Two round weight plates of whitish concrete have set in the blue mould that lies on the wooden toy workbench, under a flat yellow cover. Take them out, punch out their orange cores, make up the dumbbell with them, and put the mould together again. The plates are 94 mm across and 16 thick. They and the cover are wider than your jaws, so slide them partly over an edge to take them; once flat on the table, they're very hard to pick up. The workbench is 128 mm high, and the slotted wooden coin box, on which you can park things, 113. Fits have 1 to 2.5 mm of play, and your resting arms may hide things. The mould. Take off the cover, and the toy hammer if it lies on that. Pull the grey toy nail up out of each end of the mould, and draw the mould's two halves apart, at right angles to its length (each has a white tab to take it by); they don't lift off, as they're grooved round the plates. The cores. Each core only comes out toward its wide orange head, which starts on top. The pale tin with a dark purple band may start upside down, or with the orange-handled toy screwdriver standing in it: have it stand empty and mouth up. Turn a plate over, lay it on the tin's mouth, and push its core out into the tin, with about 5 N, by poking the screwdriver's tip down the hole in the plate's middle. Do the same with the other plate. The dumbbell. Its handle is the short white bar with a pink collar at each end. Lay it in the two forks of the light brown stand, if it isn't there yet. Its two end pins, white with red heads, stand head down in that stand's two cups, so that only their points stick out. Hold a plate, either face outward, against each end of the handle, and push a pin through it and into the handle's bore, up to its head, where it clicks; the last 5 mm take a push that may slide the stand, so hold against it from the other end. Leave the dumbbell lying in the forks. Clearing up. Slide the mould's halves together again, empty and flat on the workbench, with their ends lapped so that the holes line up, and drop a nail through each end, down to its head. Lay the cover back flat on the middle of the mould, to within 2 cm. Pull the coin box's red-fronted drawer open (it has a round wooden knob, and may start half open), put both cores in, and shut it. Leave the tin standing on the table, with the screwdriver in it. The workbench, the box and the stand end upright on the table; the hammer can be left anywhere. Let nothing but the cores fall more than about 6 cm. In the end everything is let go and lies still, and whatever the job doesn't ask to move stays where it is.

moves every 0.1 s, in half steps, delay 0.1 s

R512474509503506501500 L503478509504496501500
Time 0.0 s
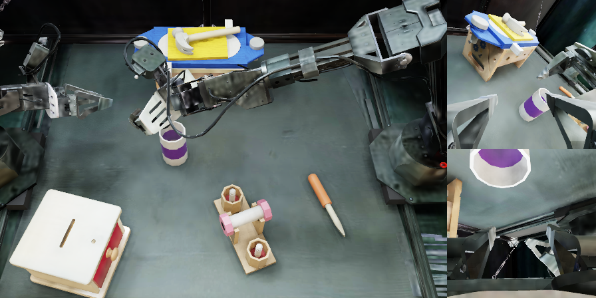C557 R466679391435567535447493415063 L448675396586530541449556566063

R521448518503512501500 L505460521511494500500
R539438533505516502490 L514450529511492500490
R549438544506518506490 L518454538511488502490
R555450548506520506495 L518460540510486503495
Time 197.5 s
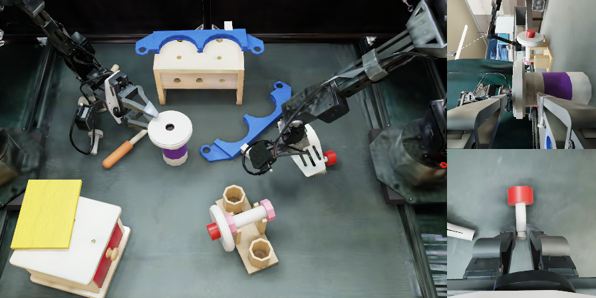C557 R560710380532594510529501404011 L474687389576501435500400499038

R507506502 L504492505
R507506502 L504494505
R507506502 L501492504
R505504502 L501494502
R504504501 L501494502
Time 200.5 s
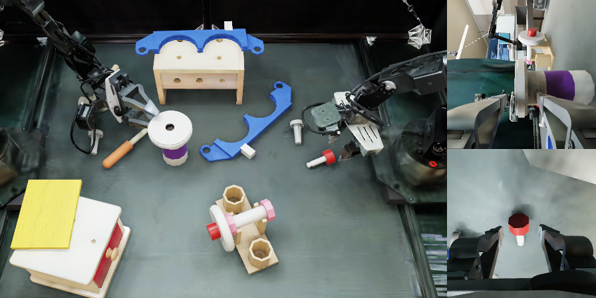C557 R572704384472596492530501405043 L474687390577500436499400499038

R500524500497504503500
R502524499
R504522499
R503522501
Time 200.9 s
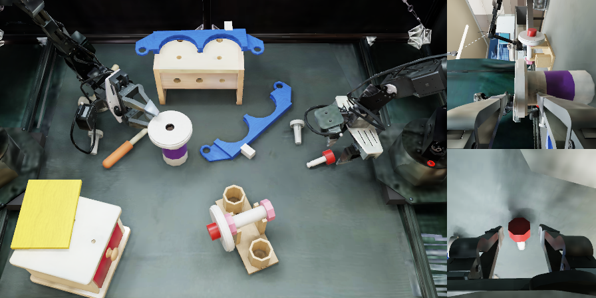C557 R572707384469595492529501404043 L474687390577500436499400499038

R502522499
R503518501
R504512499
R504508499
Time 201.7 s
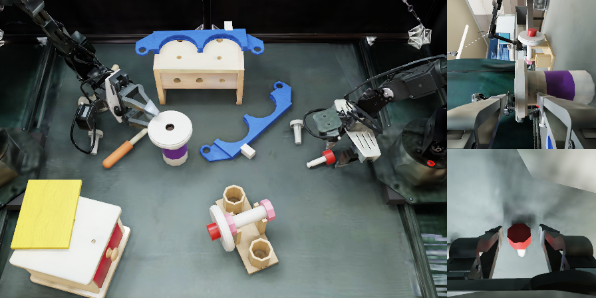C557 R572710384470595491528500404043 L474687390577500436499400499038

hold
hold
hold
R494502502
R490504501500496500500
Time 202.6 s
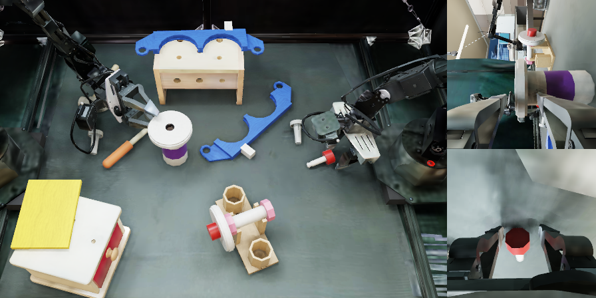C557 R573712384472595490530499405043 L474687390577500436499400499038

R489494504501500502473 L500500500498500501461
R489492504501500504473 L499500498498500501461
R491494503501500502484 L500500500500500500476
R494496502501500502488 L500500500500500500485
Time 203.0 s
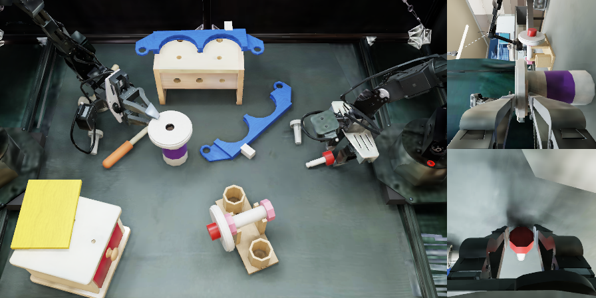C557 R571711384471595491530500405029 L474686390577500436499400499016

R496498501501500502488 L501498502500500500485
R500500500500500500488 L500500500499500503485
R496484499499504503490 L503476501491494499490
R494468500 L503454503487488498490
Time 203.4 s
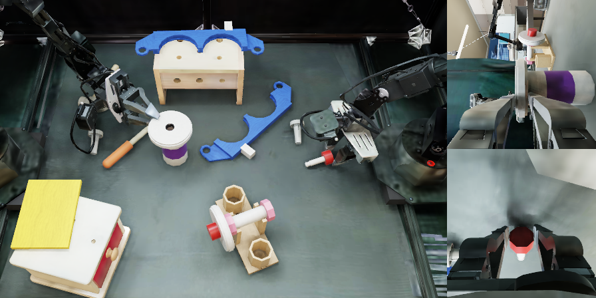C557 R571710384470595491529500404029 L475686390577500436500400501016

R491456499499504503490 L506442506476478493490
R491454499501504502490 L508444506470474492490
R477456500501508504490 L513450508465472491490
R461460499501512504490 L517454511465472491490
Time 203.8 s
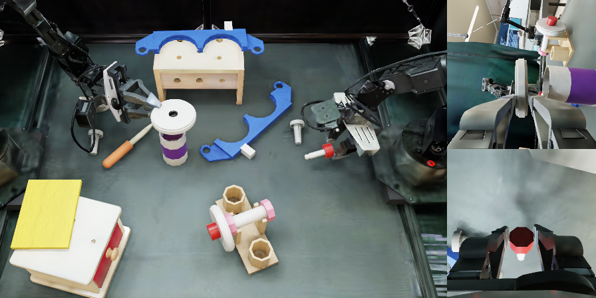C557 R569703384468594492524500403029 L477678392586488449496401516016

R453460498502514506490 L517454513465472491490
R448458497503514508490 L516456516463470492490
R446462496500514506490 L516456516465470491490
R442466497500514506490 L517458519465470491490
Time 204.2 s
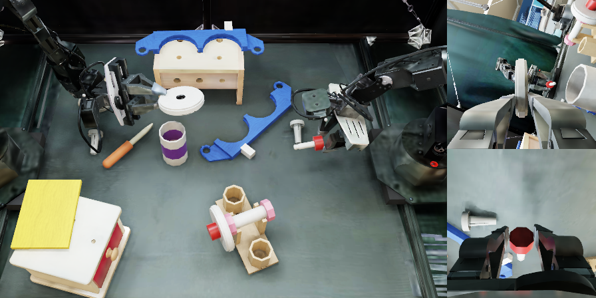C557 R561696384464593496513501401029 L481671396592476470488407536016

R440470498502514506490 L519458519465470491490
R438468498503514508490 L517460519465470491490
R434468498503514508490 L517460519468470492490
R432468499501516510490 L517458519467470490490
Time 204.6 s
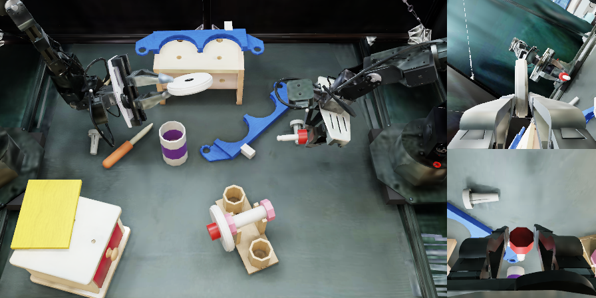C557 R551690384461592500502501400029 L485665399595468493476418552016

R434468498501516510490 L517460519468470492490
R433468496503516509490 L515462520468470492490
R433466496503514508490 L517462519468470492490
R433466496503514508490 L518464521468470492490
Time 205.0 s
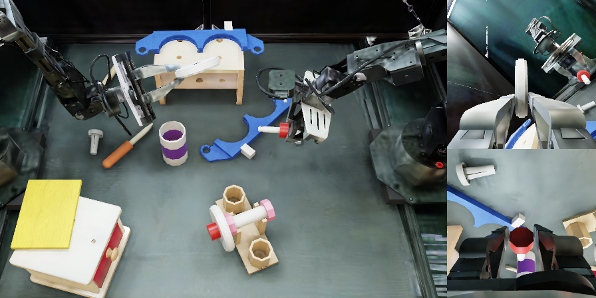C557 R540686384458591506490501401029 L489659403592466517463431563016

R434466498503516508490 L517462513468470492490
R434466498503516509490 L517458507467470490490
R433466496503514509490 L505472490467470490490
R433464496503514509490 L494486477466470489490
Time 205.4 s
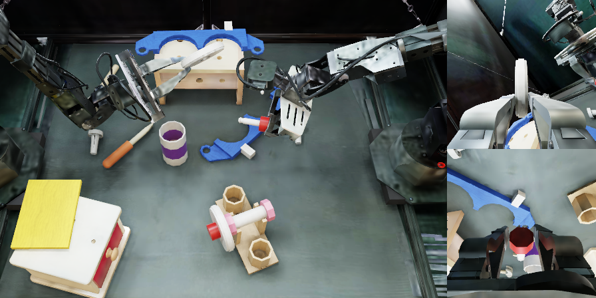C557 R529681384456589511478501403029 L491655404586470541449446567016

R433464496501514510490 L487500469466470489490
R435464497501514510490 L482506468466470489490
R434464500503516509490 L481508471464470489490
R434464500503516509490 L479510471467470490490
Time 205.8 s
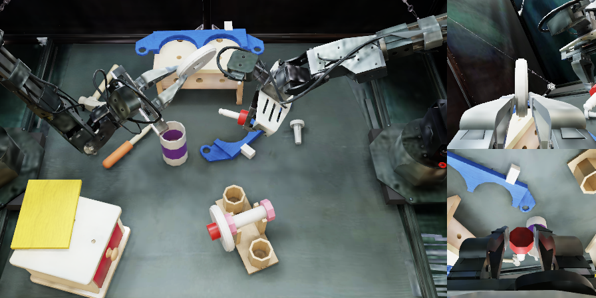C557 R518676385454587517467500406029 L487658399575477562434463566016

R436466499503514509490 L481512471468472492490
R441466500503512509490 L484510472471474491490
R453470499503510508490 L490506478479482495490
R463474502502508506490 L492506477481482494490
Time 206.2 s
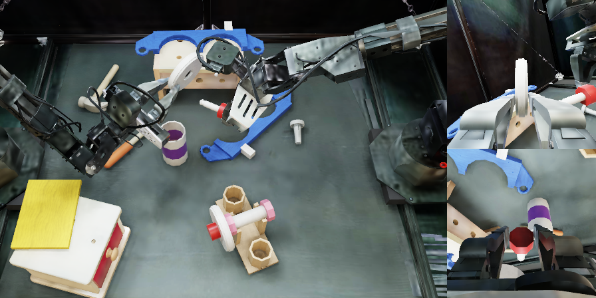C557 R509673385453585522458500409029 L484661395563488577423478560016

R467478503502504506490 L492508477479482495490
R470480504502504506490 L493508475482484496490
R479482501500502506490 L499504479491490499490
R482480502500502506490 L498502484494492500490
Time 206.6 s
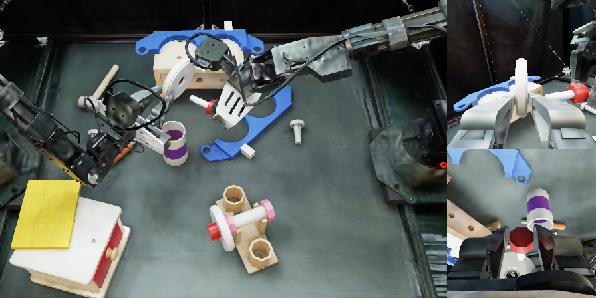C557 R505672386453585524455500411029 L481663392554496584416488553016

R482480504502502506490 L499502485494492500490
R480480505500504506490 L500504483491492499490
R480482505502504506490 L500504481491492499490
R479482507502504506490 L500504481491490499490
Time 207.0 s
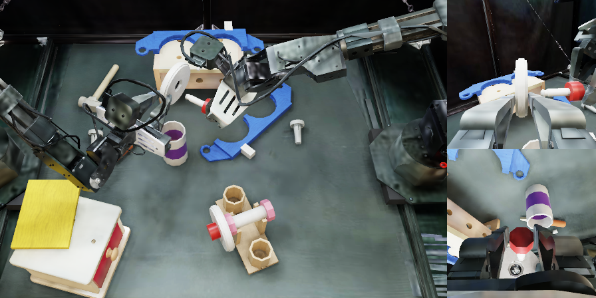C557 R502671386453585525453500412029 L479664391548502587413493548016

R483480506502502506490 L504500486496494499490
R491482503 L507498489
R495482504 L508496493
R495484504 L509496495
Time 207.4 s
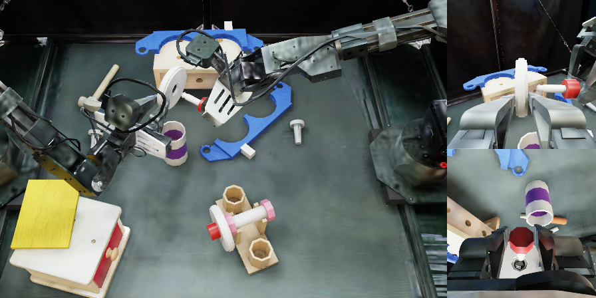C557 R501671386452584525453500412029 L479665390545505589411495545016

R495484504 L510494492
R495484504 L510494492505504502490
R495484504 L509494495
R498486501 L505498496
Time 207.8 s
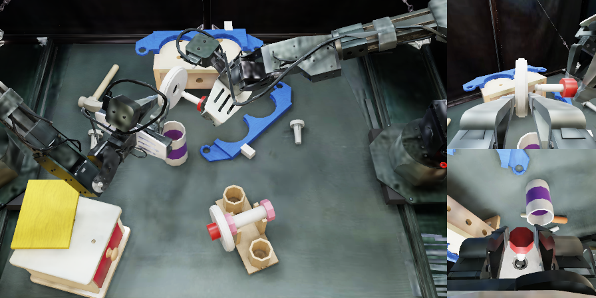C557 R500671387452584526453500412029 L479665389546504589411494546016

R498488501 L503498497
R497490499
R499494498
hold
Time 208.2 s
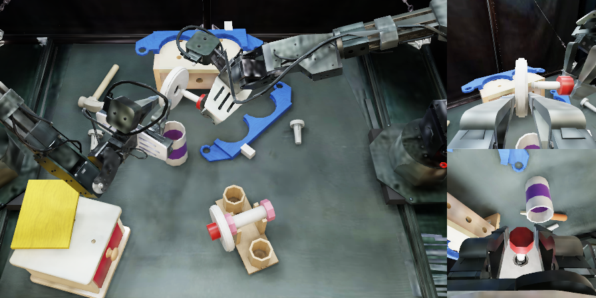C557 R500669387451583526453499412029 L480665389546503589412493546016

hold
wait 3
R498502501
R496502499501498502490
R496500499501496504490
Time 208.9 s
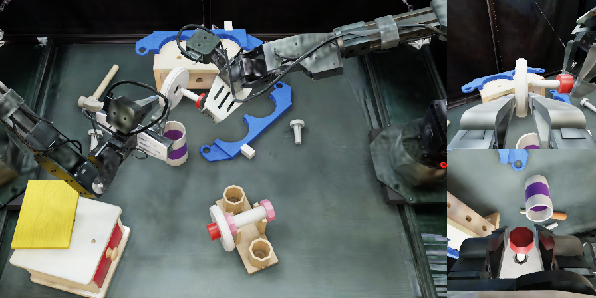C557 R500669387450583526453499412029 L480665389546503589412493547016

R496502499
R494504502
R494506506
R488504508
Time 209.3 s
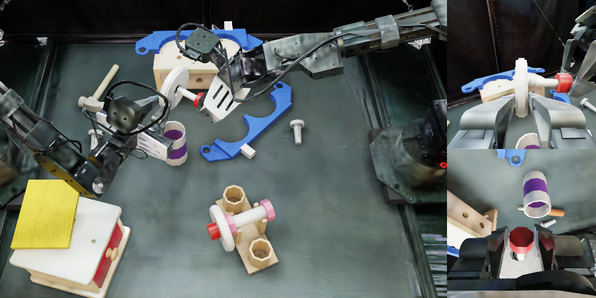C557 R499668387448582525454498411029 L480665389546503589412493547016

R486508507
R484510508
R482510510
R500500500500500500490 L505500496
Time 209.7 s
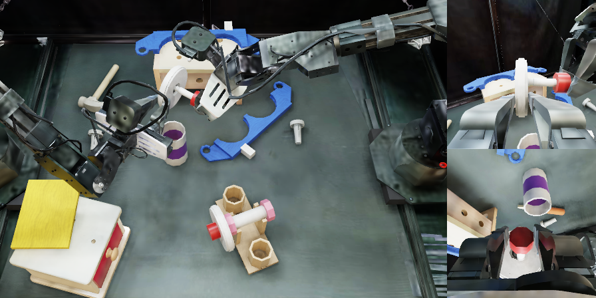C557 R497668388449582525454498411029 L479665390544504589411493545016

R500500500 L507498495
L506498494
L506500494
L506500494
R505502496 L506498494
R511502494 L506500494
R516502492 L506500494
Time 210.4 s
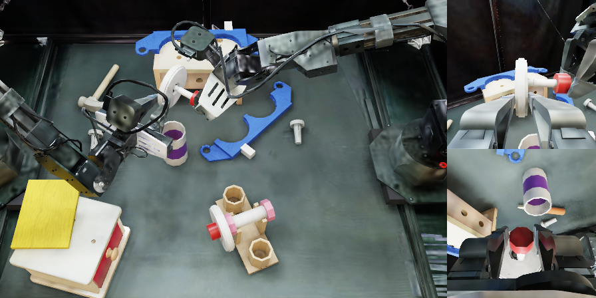C557 R497668387449582525453498412029 L479664389545503589411493546016

R513504493 L502500495
R509508497
R511516500502498499490
R506514504 L497502503
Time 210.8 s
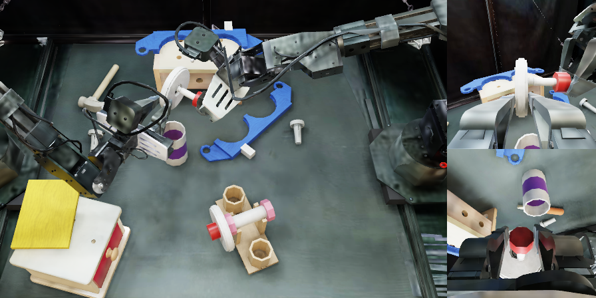C557 R498668387448581525454498411029 L480664388547503588412493547016

R501512504 L497500503
R501512502 L497500503
R501510502 L497500503
R501510504 L497500503
R503512503
R503512503
R503510501
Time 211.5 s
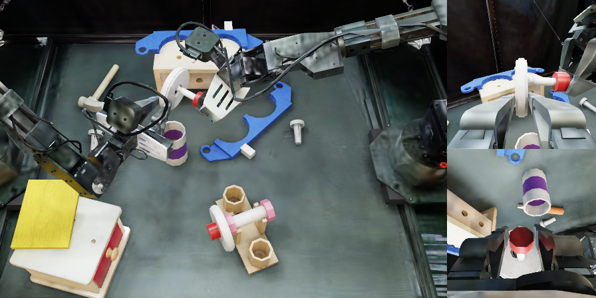C557 R498668387447581525454498411029 L480665389547504588412493547016

R503510501
R503506501
R503506501
R502504499
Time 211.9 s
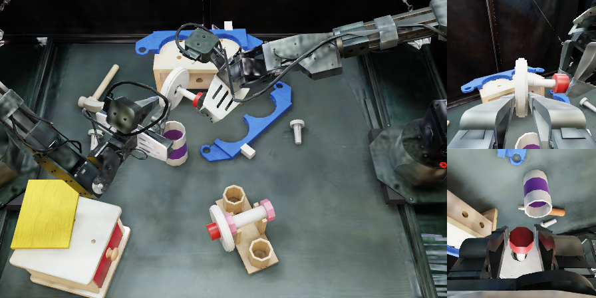C557 R498669387448582525454498411029 L480665389547504588412493547016

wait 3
R499500498
R499502498
R497502499
R496500499
R494498500
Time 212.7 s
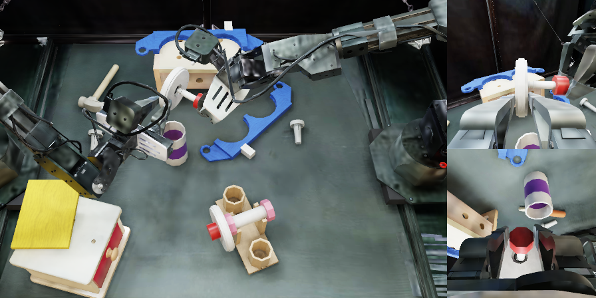C557 R498670387449582525454499411029 L480665389547503588412493547016

R492496501
R488494502
R485492505
R483488506
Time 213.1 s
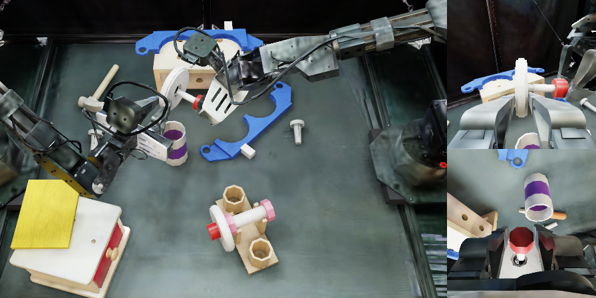C557 R498671388449582525455499411029 L480665389547503588412493547016

R483488506
R481488507
R479486507
R481488507
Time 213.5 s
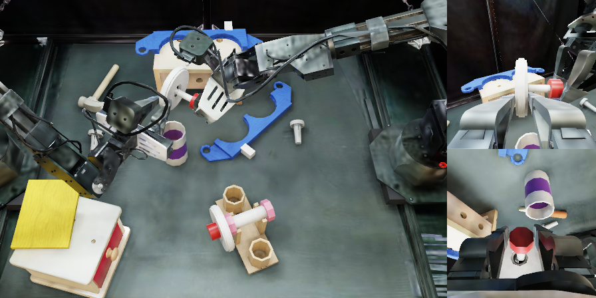C557 R496671389449582526454499411029 L480665389546504589412493546016

R479486505
R477486506
R480488503
R480488505
